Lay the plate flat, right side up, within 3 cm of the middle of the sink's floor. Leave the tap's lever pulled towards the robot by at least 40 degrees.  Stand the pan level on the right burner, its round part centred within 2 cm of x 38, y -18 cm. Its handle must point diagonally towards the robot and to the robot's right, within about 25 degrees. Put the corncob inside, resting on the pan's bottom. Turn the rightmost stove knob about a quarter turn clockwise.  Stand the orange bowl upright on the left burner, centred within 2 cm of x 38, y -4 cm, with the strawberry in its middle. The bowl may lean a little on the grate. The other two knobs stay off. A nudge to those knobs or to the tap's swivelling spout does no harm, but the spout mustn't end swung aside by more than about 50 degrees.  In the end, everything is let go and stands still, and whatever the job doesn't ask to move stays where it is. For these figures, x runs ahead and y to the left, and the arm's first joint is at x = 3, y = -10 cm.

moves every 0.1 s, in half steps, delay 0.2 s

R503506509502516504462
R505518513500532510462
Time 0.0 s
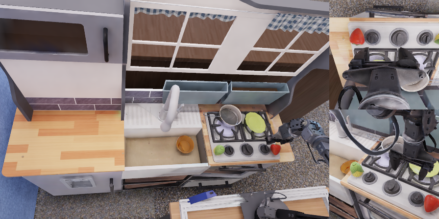C560 R633676323496600507401497490056

R509520516501538513475
R507522515500540514494
R507522515501540513500
R505522513503538514500
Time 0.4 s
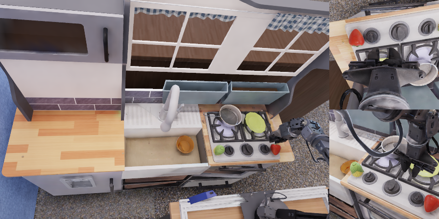C560 R634678326493599511401492509019

R505526511500538514500
R505528506497540515500
R504528508499540516500
R505524511500540514500
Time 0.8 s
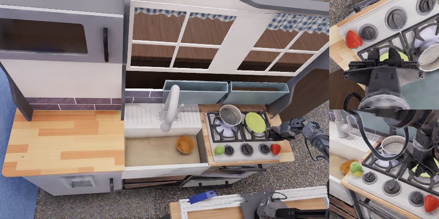C560 R635681330489598518408483536019

R505526511500538514500
R504526508500538514500
R504526508498538513500
R505526511500538514500
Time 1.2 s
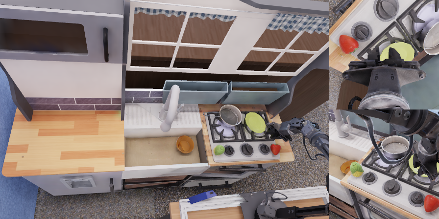C560 R636684335486596525423474558019

R503520502498522510500
R501520498496520509500
R501518503498524510500
R501520503498524510500
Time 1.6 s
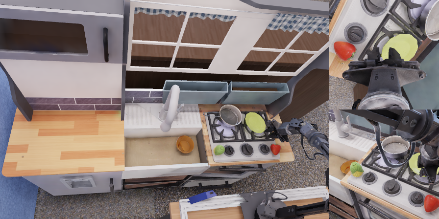C560 R638686338486594530439468572019

R502520501498524510500
R502520501499524509500
R502522501498524510500
R501518498497516508500
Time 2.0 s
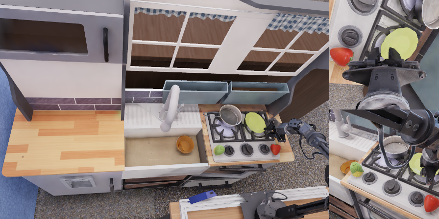C560 R638688340486593535454463581019

R501514496497508505500
R498510492495504504500
R498510492495502504500
R498510492
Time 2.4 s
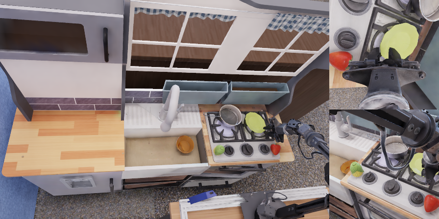C560 R639690341487592537462461584019

R498510492
R497508493
R499504497
hold
